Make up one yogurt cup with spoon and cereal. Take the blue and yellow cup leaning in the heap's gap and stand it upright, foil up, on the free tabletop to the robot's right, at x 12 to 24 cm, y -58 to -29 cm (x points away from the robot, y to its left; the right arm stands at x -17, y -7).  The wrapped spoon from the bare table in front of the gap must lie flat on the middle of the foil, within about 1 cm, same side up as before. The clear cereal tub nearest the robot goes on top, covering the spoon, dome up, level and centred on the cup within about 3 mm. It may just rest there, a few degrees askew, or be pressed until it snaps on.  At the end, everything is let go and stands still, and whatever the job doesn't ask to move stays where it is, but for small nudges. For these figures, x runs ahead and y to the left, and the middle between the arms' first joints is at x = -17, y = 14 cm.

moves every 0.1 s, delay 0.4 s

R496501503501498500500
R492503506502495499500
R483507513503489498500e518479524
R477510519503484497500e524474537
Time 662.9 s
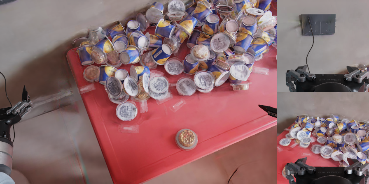C563 R591667334446558561575501566104e633640200 L412662339479523595598503521104e401676187

R469517526502480494500
R463519532502477492500
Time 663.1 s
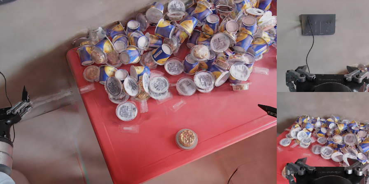C563 R590667335444558560573500568104e634638202 L412662339479523595598503521104e401676187

R459519535501475489500
R460519537500476486500
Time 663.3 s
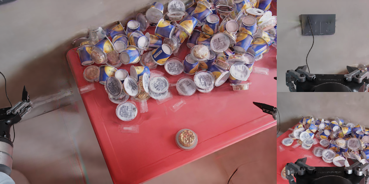C563 R584668340439557555564496576104e638634209 L412662339479523595598503521104e401676187

R459519538500478483466
R460519537499480480466
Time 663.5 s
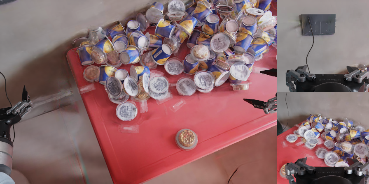C563 R574673348433561542546490588104e645629228 L412662339479523595598503521104e401676187

R460519536500482477475
R460519538501484475492
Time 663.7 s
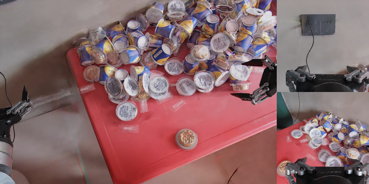C563 R568676354433566533533487594104e646624243 L412662339479523595598503521104e401676187

R459519537503485472500
R460519538505485470500
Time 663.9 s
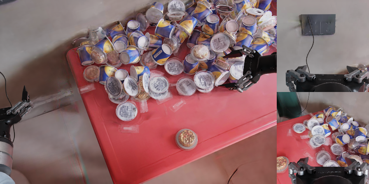C563 R559679362439576523516484597078e644617263 L412662339479523595598503521104e401676187

R459518537508486469500
R460517538511487468500
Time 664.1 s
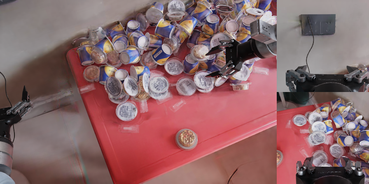C563 R551683370451586517501481598071e637611282 L412662339479523595598503521104e401676187

R466515531512488471500
R471513527512489475500
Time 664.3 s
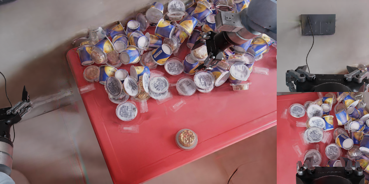C563 R541688380475595516482479596071e621602302 L412662339479523595598503521104e401676187

R483511519509492482500
R488508513507495487500
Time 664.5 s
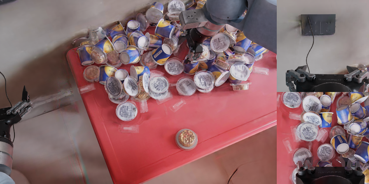C563 R535690386491597521471477593071e609598312 L412662339479523595598503521104e401676187

R497504508504499493500
R498502501
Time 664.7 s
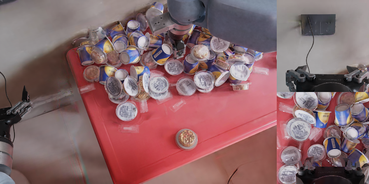C563 R528692392507595530459476588071e595595319 L412662339479523595598503521104e401676187

R503501501e498494499
R502501500e498494499
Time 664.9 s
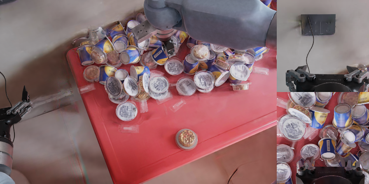C563 R526694395514593535453475585071e587594322 L412662339479523595598503521104e401676187

hold
hold
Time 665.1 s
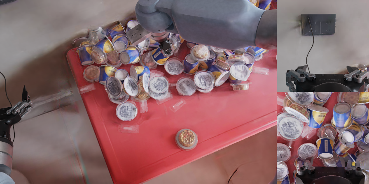C563 R524694395516592536452476584071e585593323 L412662339479523595598503521104e401676187

hold
hold
